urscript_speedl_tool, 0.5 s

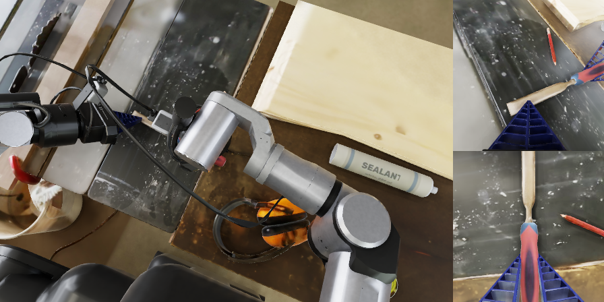R -69 872 182, -22 97 12, 47 0 88, 25. L -211 876 254, 77 57 28, 53 -34 -77, 0. Camera 891, 0 98 20, 100 0 0

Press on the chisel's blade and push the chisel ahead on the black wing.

speedl(in_tool([-0.002, 0.000, 0.010, -0.01, 0.05, -0.02]), a=5) # right
rq_move(116) # right
speedl(in_tool([0.024, 0.011, -0.022, 0.00, 0.00, 0.00]), a=5) # left
rq_move(255) # left
